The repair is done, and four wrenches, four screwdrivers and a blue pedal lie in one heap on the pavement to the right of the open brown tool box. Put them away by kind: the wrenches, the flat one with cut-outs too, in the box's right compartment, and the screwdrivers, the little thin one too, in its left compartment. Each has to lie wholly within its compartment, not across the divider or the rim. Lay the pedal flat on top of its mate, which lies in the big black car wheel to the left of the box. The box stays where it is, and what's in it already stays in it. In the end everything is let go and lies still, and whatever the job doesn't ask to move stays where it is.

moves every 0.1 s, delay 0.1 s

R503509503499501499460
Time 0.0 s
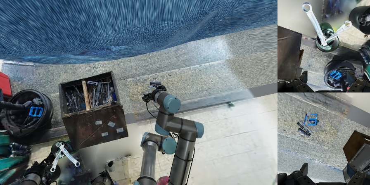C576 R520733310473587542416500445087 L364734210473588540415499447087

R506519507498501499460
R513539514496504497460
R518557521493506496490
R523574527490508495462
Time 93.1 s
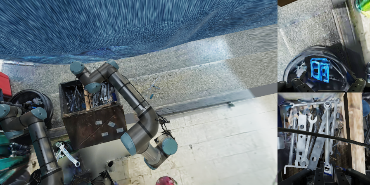C576 R418766330500600500401500484019 L302773274480598502488500401087

R499509500500500500511
R499506501500500500509
R500504501
R500502501
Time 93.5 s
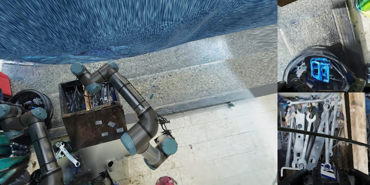C576 R418769330500600500401500484030 L302773274480598502488500401087

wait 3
R500489501
R500476501
R505457501
R511443502
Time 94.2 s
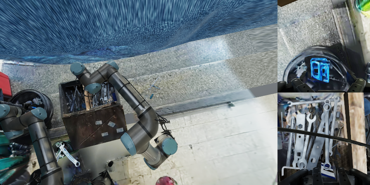C576 R418767330500600500401500484030 L302773274480598502488500401087

R532446505500498500500
R550453507500496500500
R575465510500492500500
R593476512500488500500
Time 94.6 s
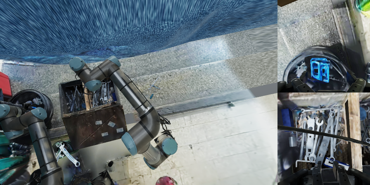C576 R424754331500600500401500483030 L302773274480598502488500401087

R606487513500483500500
R613493514500480500500
R617503514500477500500
R618511514500475500500
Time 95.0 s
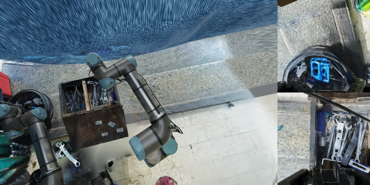C576 R448750335500600500404500471030 L302773274480598502488500401087

R616524513500473500494
R613535513500472500494
R607549512500471500494
R602559511500470500490
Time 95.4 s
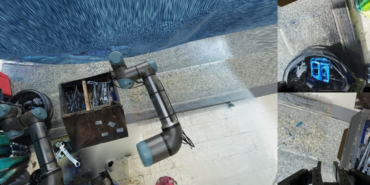C576 R476755338500600500413500450028 L302773274480598502488500401087

R595571510500470500500
R589579510500470500500
R584585509500471500500
R581588509500472500500
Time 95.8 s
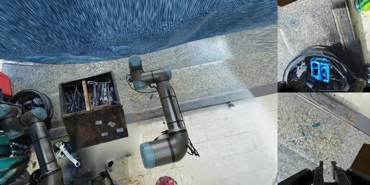C576 R502773342500600500430500428020 L302773274480598502488500401087

R580590508500474500500
R579591508500475500500
R575587508500478500500
R571584507500481500500
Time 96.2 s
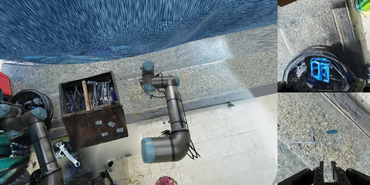C576 R519792344500600500446500416020 L302773274480598502488500401087

R559570506500485500500
R548557505500489500500
R535541503500492500500
R525529502500495500500
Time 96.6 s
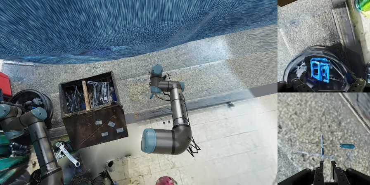C576 R534810346500600500457500410020 L302773274480598502488500401087

R515518501
R509511501
R505506500
R502504500
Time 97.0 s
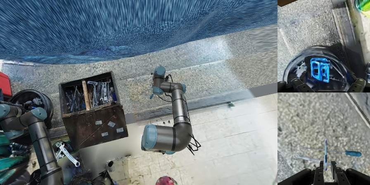C576 R539815346500600500460500408020 L302773274480598502488500401087

R501502500
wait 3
R500511500
R500520500
R500536500
R500549500
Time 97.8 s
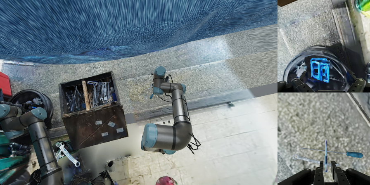C576 R539817346500600500461500408020 L302773274480598502488500401087

R500551500
R500548500
R500539500
R500530500
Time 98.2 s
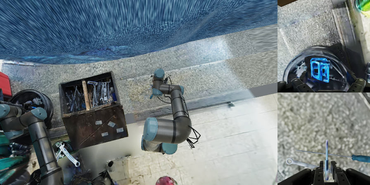C576 R539829346500600500461500408020 L302773274480598502488500401087

R500521499
R500515499
R500510499
R500506500
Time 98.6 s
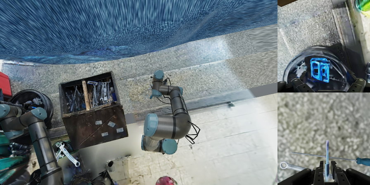C576 R539834346500600500461500408020 L302773274480598502488500401087

R500503500500500500480
R501502500500500500480
R501501500500500500480
hold
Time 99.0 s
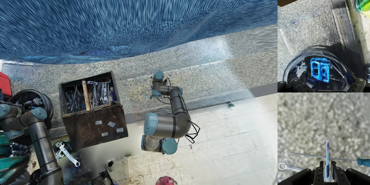C576 R539835346500600500461500408015 L302773274480598502488500401087

R500501500500500500490
R500501500500500500490
R500494500500500500490
R500487500
R499469500
R499452501
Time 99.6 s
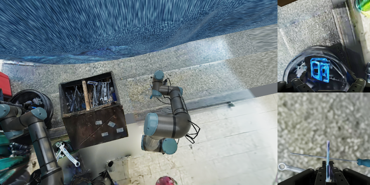C576 R539835346500600500461500408010 L302773274480598502488500401087

R494431499
R489416498
R477408494500512500490
R467404491500523500490
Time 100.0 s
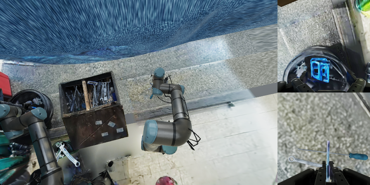C576 R538821346500600500460500408010 L302773274480598502488500401087

R461412488500530500490
R458420487500534500490
R463436488500529500490
R469450490500523500490
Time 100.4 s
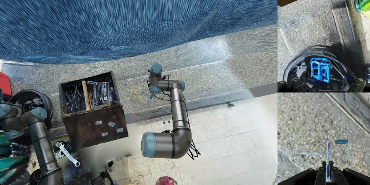C576 R528797343500600500439499421010 L302773274480598502488500401087

R477464493500515500490
R483474495500510500490
R489483497501506500490
R493490498501503500490
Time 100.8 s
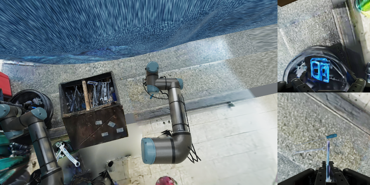C576 R523789342500600499429499429010 L302773274480598502488500401087

R496494499
R498496500
R499497500
R499497500
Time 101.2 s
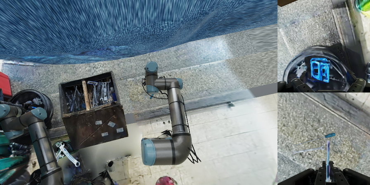C576 R522788341500600500428500430010 L302773274480598502488500401087

R499498500
R499498500
R500498500
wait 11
R492493499499501500490
R484485497499502500490
R466469494498505501490
R452456490498508502490
R438443487497511503490
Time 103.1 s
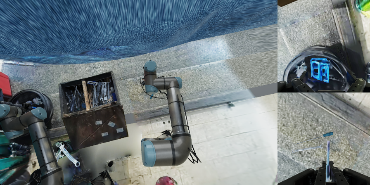C576 R519784341499600500427499432010 L302773274480598502488500401087

R428434485497513504490
R420431483497516504490
R415432482496518505490
R409438481496519505490
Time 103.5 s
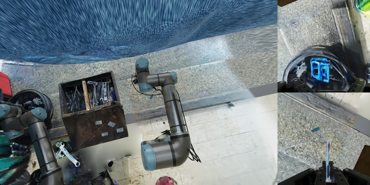C576 R502769338496600498420496440010 L302773274480598502488500401087

R405444480496521506490
R400453479496522507490
R396461478496522507490
R392472477496523508490
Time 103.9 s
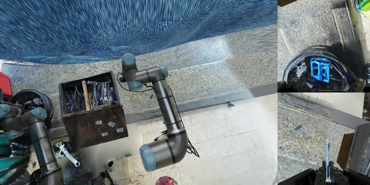C576 R480755333491599496412490454010 L302773274480598502488500401087

R390481477496523508490
R388490477497523508490
R387496477497523508490
R387500477498523508490
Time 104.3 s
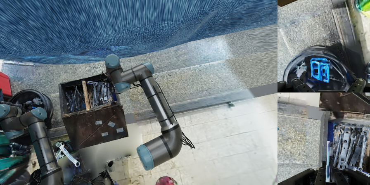C576 R454749328483599496405483472010 L302773274480598502488500401087

R387503477498522508490
R387504477499521508490
R387505477499520507490
R387505477499518507490
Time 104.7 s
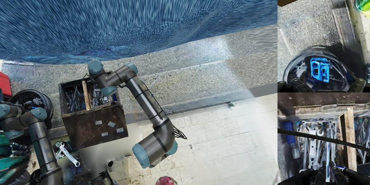C576 R427749323476597498403476491010 L302773274480598502488500401087

R387506476499517506490
R390511477500515505490
R393517478500512504490
R407533482500509503490
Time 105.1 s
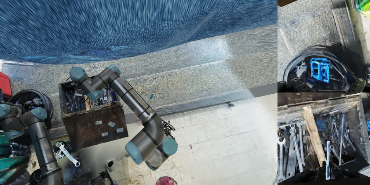C576 R400750317471596502404471505010 L302773274480598502488500401087

R421547485500505502490
R442553490500503501490
R460555494
R475546497
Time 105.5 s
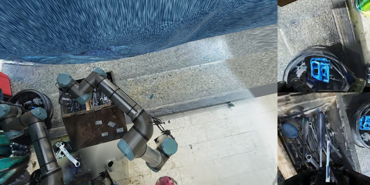C576 R380759314469595503405469510010 L302773274480598502488500401087

R485538498
R492529499500500500514
R495521499500500500511
R497514499500500500511
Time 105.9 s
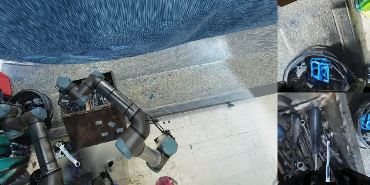C576 R376768313469595504406469510010 L302773274480598502488500401087

R498510499499500500511
R499507499499500499507
R499505499
R500504499
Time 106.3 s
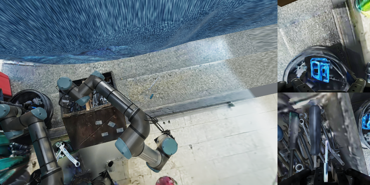C576 R375770313469595504406469510021 L302773274480598502488500401087

R500503500
R500503500
R500503500
R499502500
R499502500
hold
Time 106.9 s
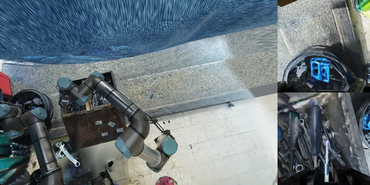C576 R375771313470595503405470511021 L302773274480598502488500401087

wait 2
R504489499
R507478499
R517458498
R526438499
R544437501501497501500
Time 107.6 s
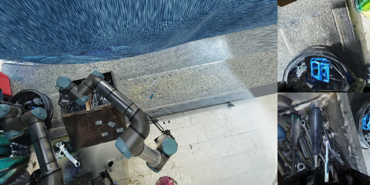C576 R377765313470595503405470511021 L302773274480598502488500401087

R559441503501495500500
R579457506500486499500
R595472508500479498500
R606483510500470497500
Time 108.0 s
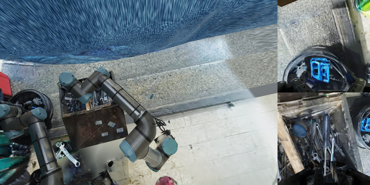C576 R390753314470595502405470506021 L302773274480598502488500401087

R612490511500463496500
R616493511501457496500
R617494511501453496500
R618495511502449495500
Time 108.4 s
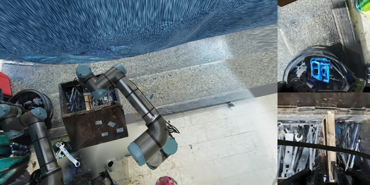C576 R416750317474596494406474478021 L302773274480598502488500401087

R618495511503446495500
R618497511504443495500
R619499512504441495500
R618506512505439496500
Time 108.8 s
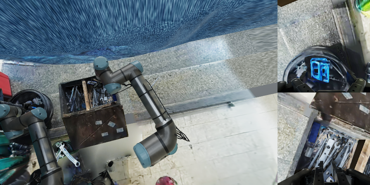C576 R444750320483598487424479439021 L302773274480598502488500401087

R617513512505438496500
R614525512506437497500
R611535511506436498500
R605549511506437499500
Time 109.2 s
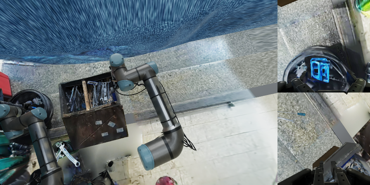C576 R472753324494599485464484408021 L302773274480598502488500401087

R599560510507437499500
R591572509507439500500
R584580508507440501500
R578586508506442502500
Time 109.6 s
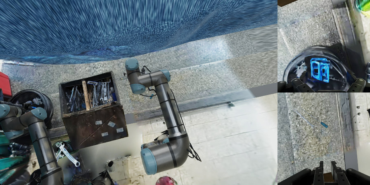C576 R499769327502600491521491403021 L302773274480598502488500401087

R575590507506444502500
R573591507505448503500
R572592507505451503500
R568587506504458503500
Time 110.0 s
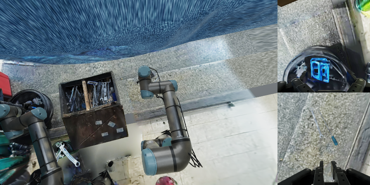C576 R515788329503600496559495419021 L302773274480598502488500401087

R563582505503463503500
R552569504502472502500
R542556503502479502500
R530540502501486501500
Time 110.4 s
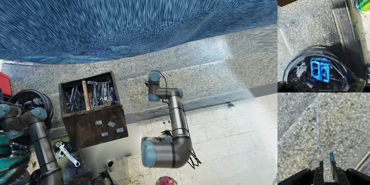C576 R530807331501600499581499442021 L302773274480598502488500401087

R521528501501490501500
R513517500500494501500
R507510500500497501500
R504506499
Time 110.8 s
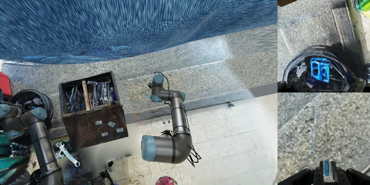C576 R536815332500600500586500450021 L302773274480598502488500401087

R502503499
hold
hold
hold
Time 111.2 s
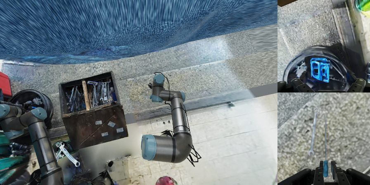C576 R537816332500600500587500450021 L302773274480598502488500401087

hold
R500510500
R500519500
R500535500
R500548500
R500550500
R499548500
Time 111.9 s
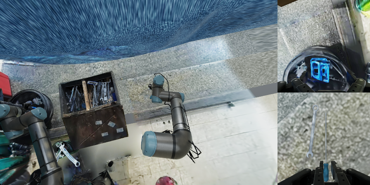C576 R537825332500600500587500450021 L302773274480598502488500401087

R499538500
R499529500
R499521499
R499515499
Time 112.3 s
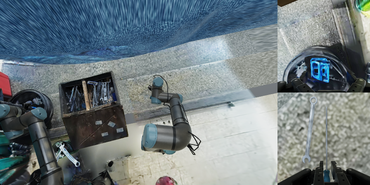C576 R537833332500600500587500450021 L302773274480598502488500401087

R500510499
R500506500
R500503500500500500479
R500501500500500500479
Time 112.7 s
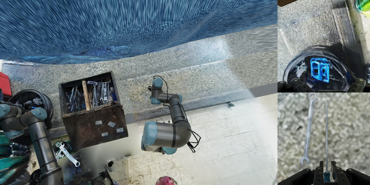C576 R537836332500600500587500450021 L302773274480598502488500401087

R500501500500500500479
hold
R500500500500500499490
hold
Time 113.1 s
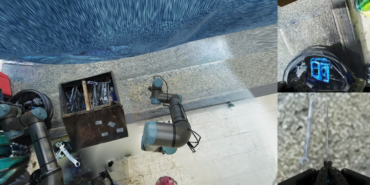C576 R536836332500600500587500450004 L302773274480598502488500401087

R500493500
R500486500
R499469500
R499452501
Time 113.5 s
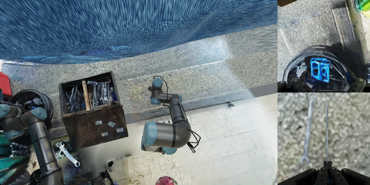C576 R537835331500600500587500450004 L302773274480598502488500401087

R494432500
R489416499
R477407497500497500496
R466404495500494500496
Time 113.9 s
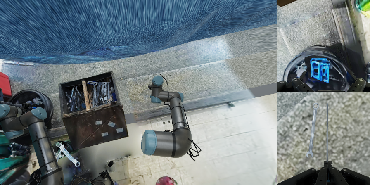C576 R535821332500600500587500450004 L302773274480598502488500401087

R460411493500492500496
R457419492501490500496
R462435493501492500496
R468449494501493500496
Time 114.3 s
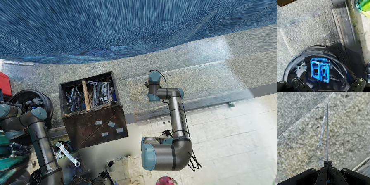C576 R527800330500600500590500456004 L302773274480598502488500401087

R476463496500496500496
R483474497
R489483498
R493490499
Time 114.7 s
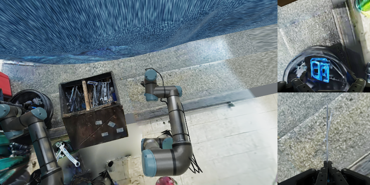C576 R520790329500600500591500460004 L302773274480598502488500401087

R496494500
R498496500
R499497500
R499498500
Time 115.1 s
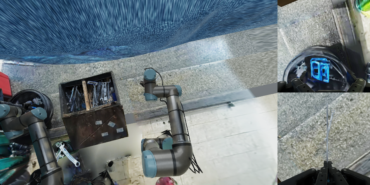C576 R519788329500600500592500460004 L302773274480598502488500401087

R499498500
R499498500
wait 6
R494492499500499500497
R488483497
R474463493501498501497
